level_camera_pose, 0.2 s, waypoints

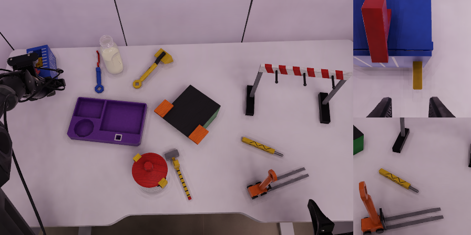R 289 591 108, -13 49 86, 99 2 14, 100. L -414 779 481, -12 88 47, 97 0 25, 25. Camera 850, -3 90 44, 100 3 0
R572648277487549586599502514100 L396695370488588547597500525025

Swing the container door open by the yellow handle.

L397696372488588546597500525025
